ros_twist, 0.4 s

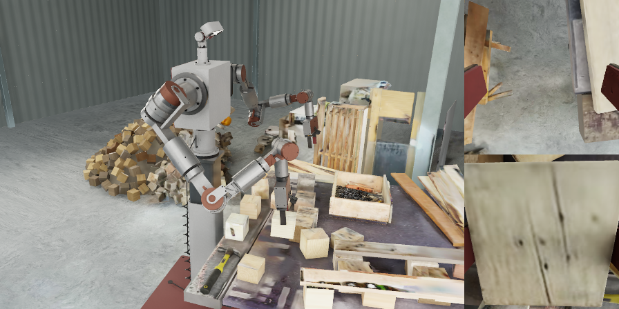R 437 -248 156, 11 0 -99, 8 -100 1, 84. L 428 662 170, 16 -3 -99, -17 -99 0, 84. Base. Head 0 57. Camera 684 -1696 950, -29 89 -34, 95 31 0

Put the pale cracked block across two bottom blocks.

right_twist: {linear: {x: -0.024, y: 0.014, z: 0.085}, angular: {x: -0.02, y: 0.00, z: 0.14}}
right_gripper: {position: 0.068}
left_twist: {linear: {x: 0.000, y: 0.000, z: 0.000}, angular: {x: 0.00, y: 0.00, z: 0.00}}
left_gripper: {position: 0.084}
cmd_vel: {linear: {x: 0.000, y: 0.000}, angular: {z: 0.000}}
head: {pan: 0.00, tilt: 0.00}
